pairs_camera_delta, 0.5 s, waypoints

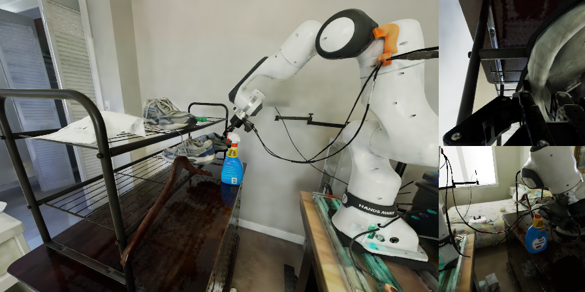R 24 -53 926, -59 69 42, -34 25 -90, 19. Camera 405, 4 -96 -28

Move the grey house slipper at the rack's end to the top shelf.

position x=+31 y=-17 z=-8 rotation rx=-0.4 ry=+0.4 rz=-0.2 grip=-19
